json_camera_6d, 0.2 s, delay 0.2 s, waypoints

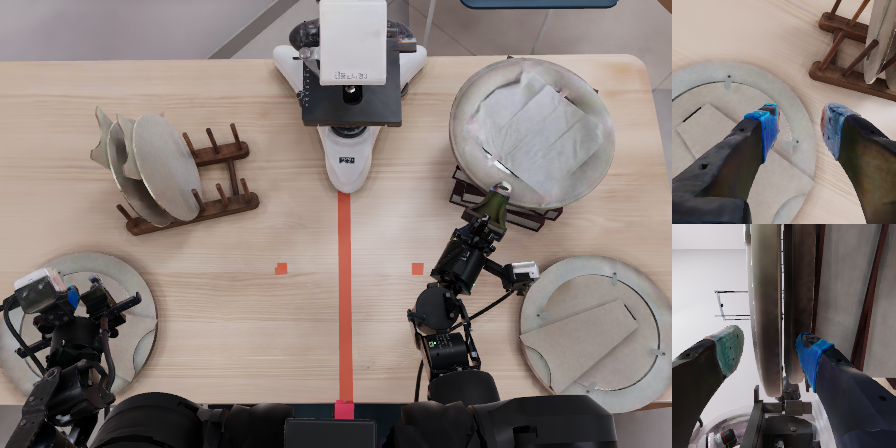R 232 -43 922, 50 -81 29, 1 34 94, 36. L -337 83 872, -25 -53 81, 90 -44 -1, 26. Camera 998, -1 -34 -94
{"right": {"position": [0.232, -0.043, 0.922], "rotation": [0.865, 0.469, -0.180, 0.010, 0.341, 0.940], "gripper": 0.036}, "left": {"position": [-0.337, 0.083, 0.872], "rotation": [-0.362, -0.728, -0.582, 0.898, -0.439, -0.010], "gripper": 0.026}}

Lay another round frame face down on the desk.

{"right": {"position": [0.231, -0.044, 0.920], "rotation": [0.866, 0.467, -0.177, 0.010, 0.338, 0.941], "gripper": 0.000}, "left": {"position": [-0.339, 0.085, 0.873], "rotation": [-0.360, -0.727, -0.585, 0.900, -0.436, -0.011], "gripper": 0.025}}
